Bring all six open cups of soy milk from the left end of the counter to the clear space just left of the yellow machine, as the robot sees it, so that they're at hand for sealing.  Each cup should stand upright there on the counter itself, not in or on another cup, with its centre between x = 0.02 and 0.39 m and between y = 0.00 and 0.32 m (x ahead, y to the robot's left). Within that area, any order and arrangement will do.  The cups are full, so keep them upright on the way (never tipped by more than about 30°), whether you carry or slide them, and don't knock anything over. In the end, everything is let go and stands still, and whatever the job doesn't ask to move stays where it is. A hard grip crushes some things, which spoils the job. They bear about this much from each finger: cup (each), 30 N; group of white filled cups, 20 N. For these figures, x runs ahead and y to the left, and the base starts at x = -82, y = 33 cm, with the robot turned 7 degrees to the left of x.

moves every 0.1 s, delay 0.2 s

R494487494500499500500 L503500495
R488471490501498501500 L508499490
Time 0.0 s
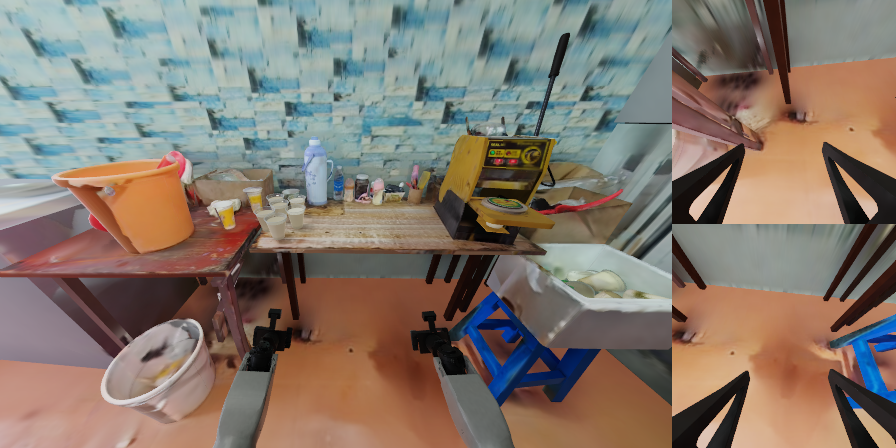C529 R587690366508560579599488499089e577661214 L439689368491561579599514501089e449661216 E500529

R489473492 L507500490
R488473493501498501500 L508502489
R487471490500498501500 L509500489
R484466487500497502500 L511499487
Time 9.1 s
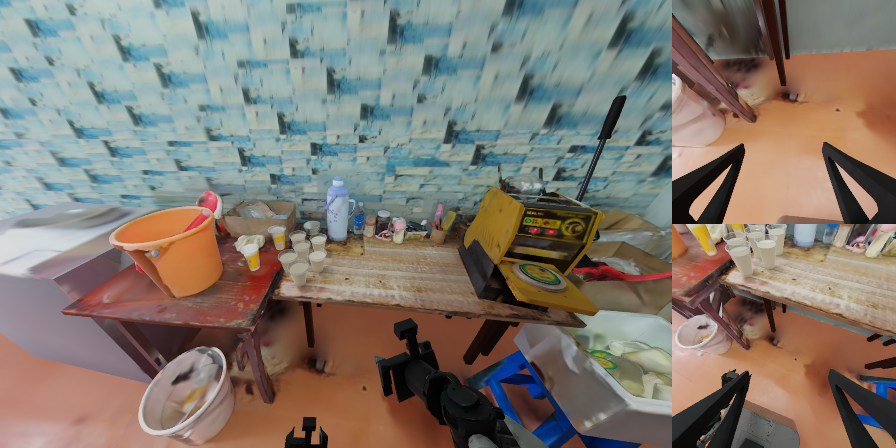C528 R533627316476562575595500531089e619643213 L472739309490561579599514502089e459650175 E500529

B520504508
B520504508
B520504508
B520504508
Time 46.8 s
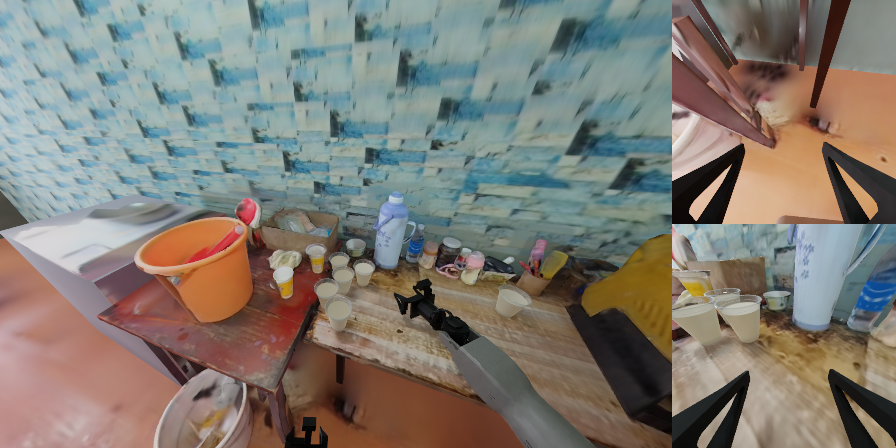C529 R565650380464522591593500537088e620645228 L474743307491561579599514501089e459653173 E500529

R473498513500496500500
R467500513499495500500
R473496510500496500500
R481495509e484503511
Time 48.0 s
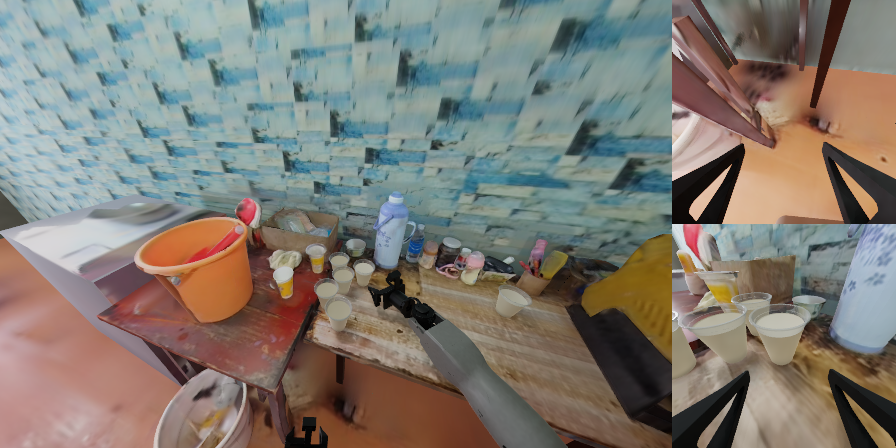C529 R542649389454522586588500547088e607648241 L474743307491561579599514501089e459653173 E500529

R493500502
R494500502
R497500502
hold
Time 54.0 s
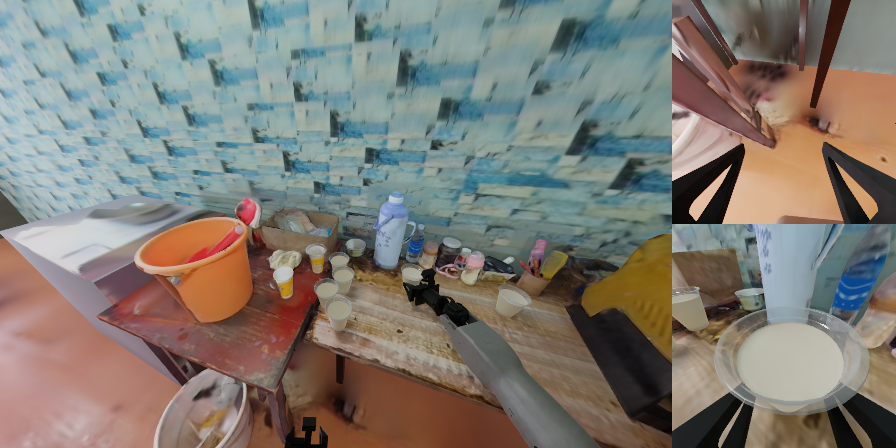C529 R580651393473525593596500527067e616645235 L474743307491561579599514501089e459653173 E500529

R525492491502504500500
R526491489502504500500
R532490487502505500500e504500482
R525491492502504500500e502500488
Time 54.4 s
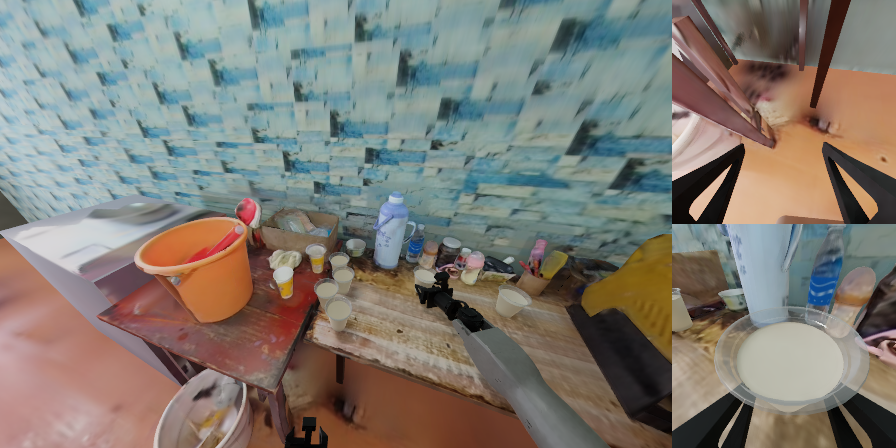C529 R592651389481525595598500520067e619645230 L474743307491561579599514501089e459653173 E500529

R523492491502504500500
R524491488502503500500
R531491485502504501500
R526492491502503500500
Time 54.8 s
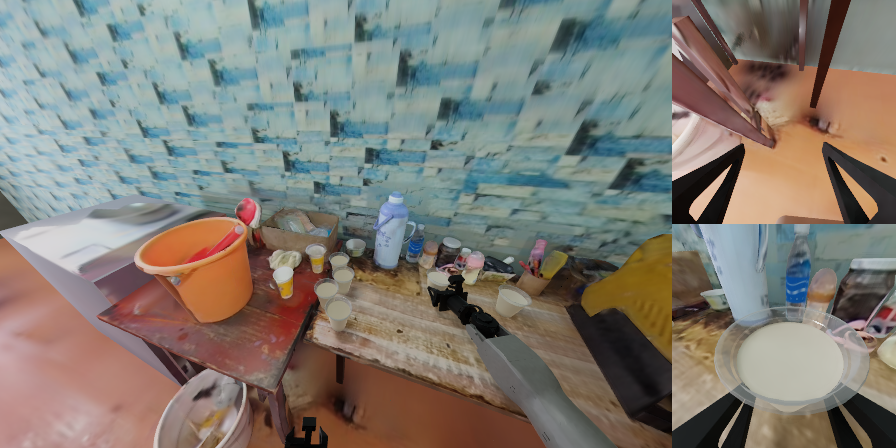C529 R603650384488525596599500513067e620645224 L474743307491561579599514501089e459653173 E500529

R524491491502503499500
R525489489503502500500
R533490486503503500500
R525492490
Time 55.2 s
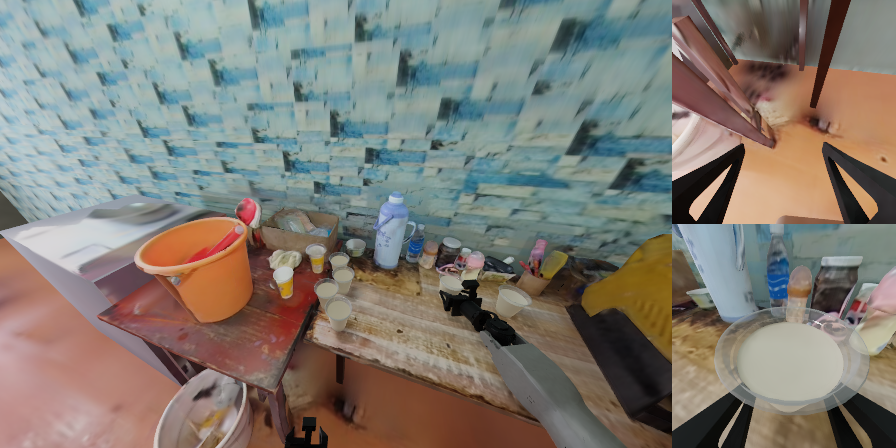C529 R614650379493525597600500507067e623644219 L474743307491561579599514501089e459653173 E500529

R519492491502501500500
R519491491502501501500e503497490
R524493491
R522495492
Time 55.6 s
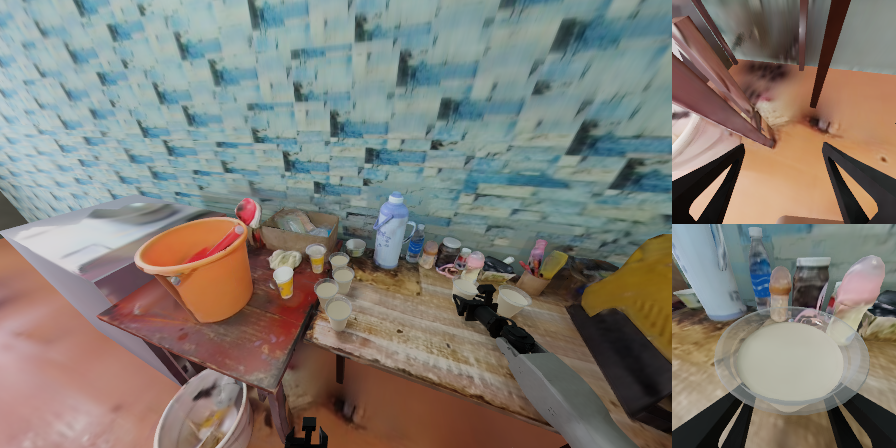C529 R625651375497525597600500503067e626643213 L474743307491561579599514501089e459653173 E500529

R514498494
R511500496
R509499499
R507497500
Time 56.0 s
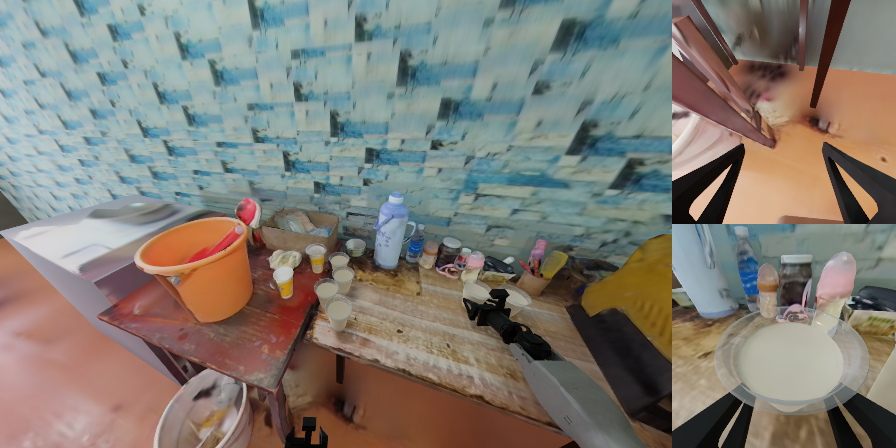C529 R632653371498525597600500502067e627642210 L474743307491561579599514501089e459653173 E500529

R505495500
R503495501
R503498501
R502500501
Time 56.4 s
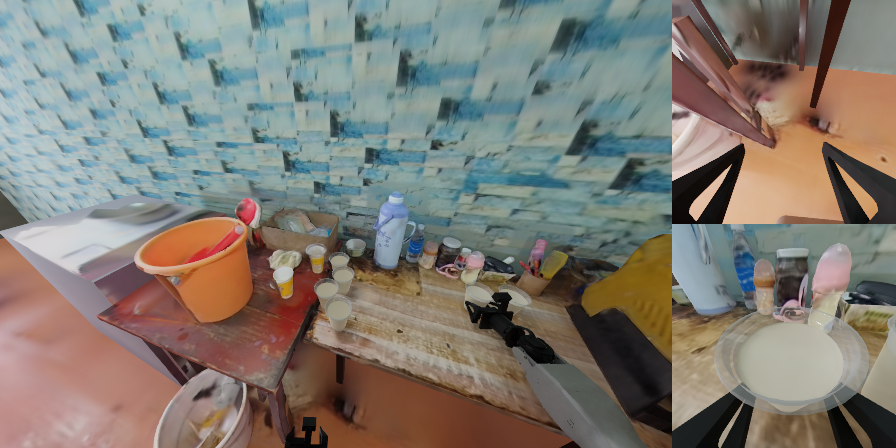C529 R634655370498525597600501502067e628642209 L474743307491561579599514501089e459653173 E500529

R501501501
hold
R499497501
R499497501
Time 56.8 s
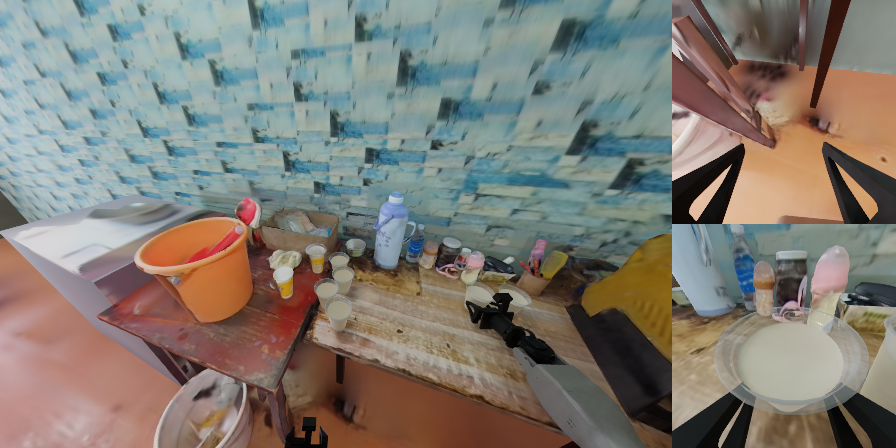C529 R635655371498523597600501502067e628642209 L474743307491561579599514501089e459653173 E500529

R499497501
R499497501
R499497501
R499497500
R500498500
hold
R500499500500500500523
R500499500500500500523
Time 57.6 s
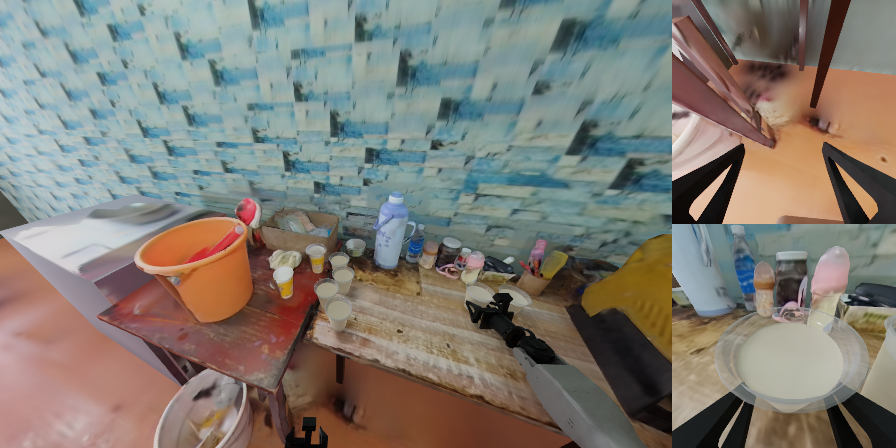C529 R635655371497523597600501502067e628642209 L474743307491561579599514501089e459653173 E500529

R500499500499500499515
hold
hold
hold
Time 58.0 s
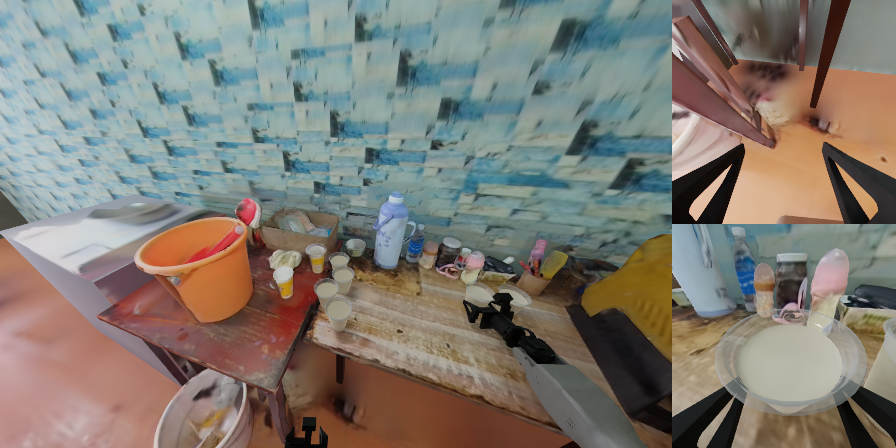C529 R635654371498522597600500503088e628642209 L474743307491561579599514501089e459653173 E500529

hold
R500499489
R501499479
R499500470
R497503467
R489502470
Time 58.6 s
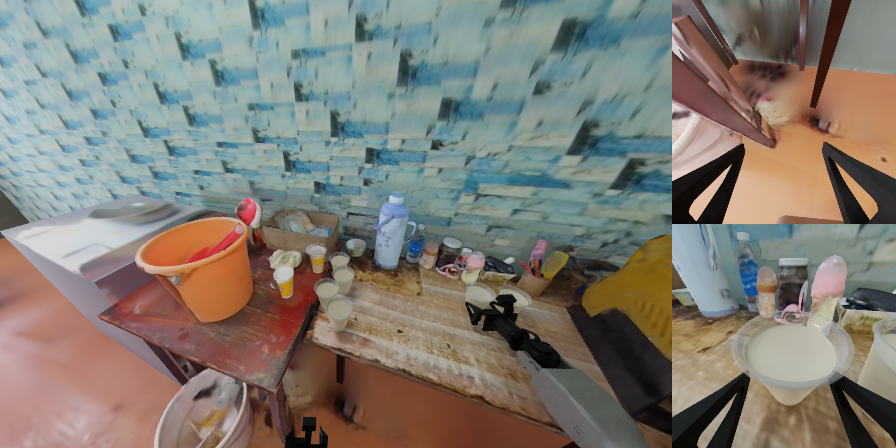C529 R635653367497522598600499503088e628641205 L474743307491561579599514501089e459653173 E500529

R481499474
R475496480
R473495483
R472495486500499501500
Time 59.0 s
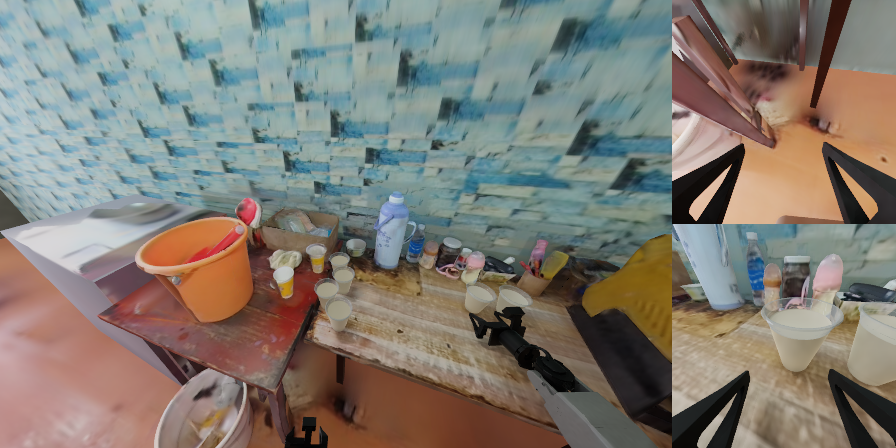C529 R631653356497523597600499503088e628640194 L474743307491561579599514501089e459653173 E500529

R471495487
R469497488500498501500
R469498489500497501500
R470498490500497500500
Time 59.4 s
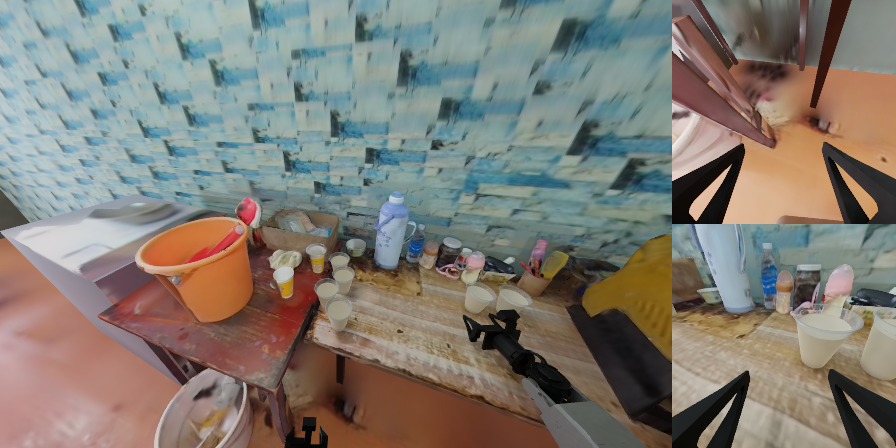C529 R620650352496522598600499504088e625641190 L474743307491561579599514501089e459653173 E500529

R470498491499497500500e488504493
R466499491499496501500e487505494
R462500492500495501500
R460501491500495501500
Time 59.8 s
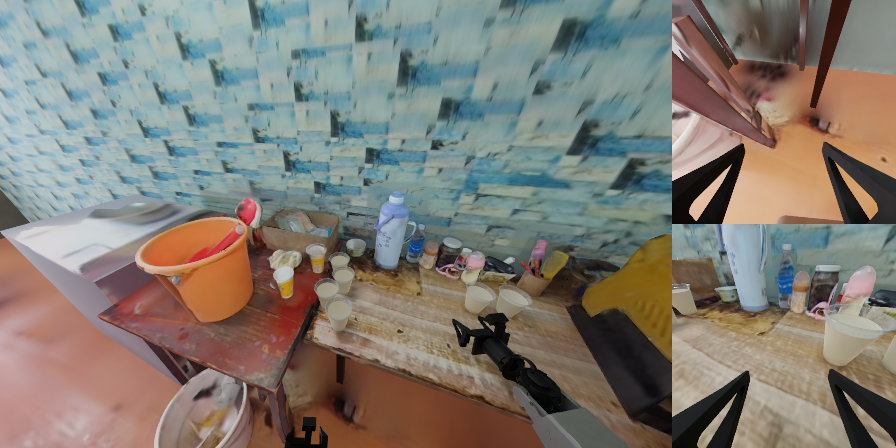C529 R609649348492522597600499508088e623642187 L474743307491561579599514501089e459653173 E500529

R474499494500497501500
R474499495500496500500
R468500495500495500500
R463499494500494500500
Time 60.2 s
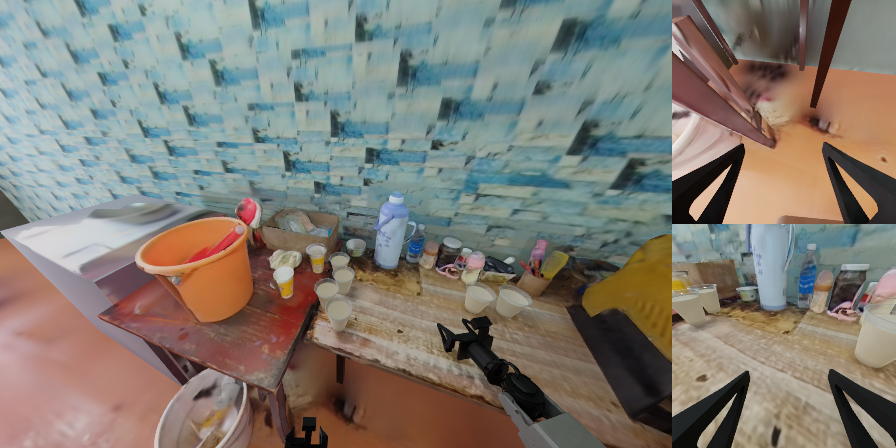C529 R595649346485522596599500515088e620643186 L474743307491561579599514501089e459653173 E500529

R473498495500496500500
R475496497500496500500
R468498497500495501500
R461497496500493501500e490505504
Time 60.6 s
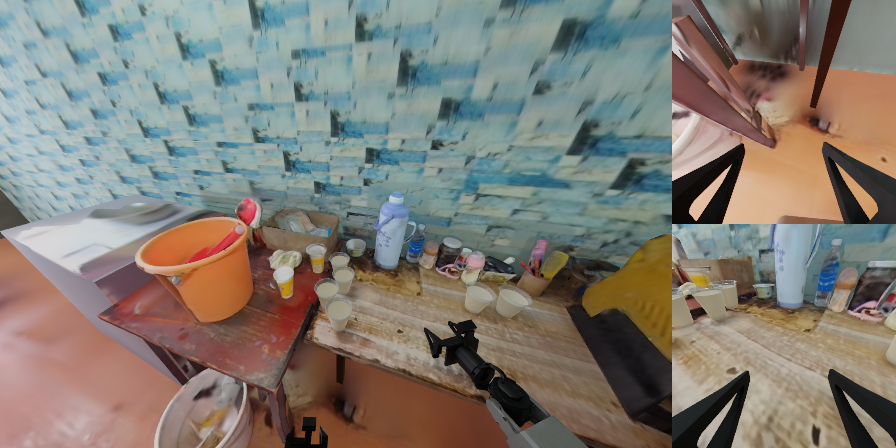C529 R583650343479523595597499522088e619644186 L474743307491561579599514501089e459653173 E500529

R472497497501495501500
R474496498501496501500
R468498497500495500500
R461498497500494500500
